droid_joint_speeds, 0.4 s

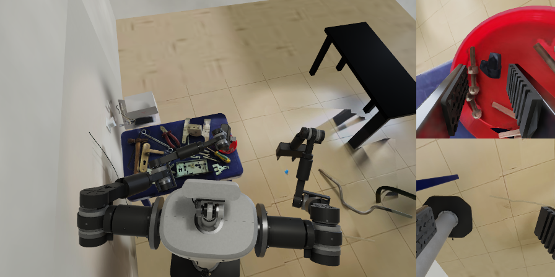R joints -69 76 100 -107 15 130 -5, 482 -416 81, -1 3 -100, 1 -100 -3, 80. L joints -125 -113 153 -59 -9 70 29, 601 -93 35, 35 -28 -89, -93 3 -37, 32. Camera -171 3 1401, 49 2 -87, 7 -100 2

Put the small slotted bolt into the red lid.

[0.00, 0.00, 0.00, 0.00, 0.00, 0.00, 0.00, 0.00, 0.00, 0.01, 0.00, -0.02, 0.00, 0.02, 0.00, 0.61]
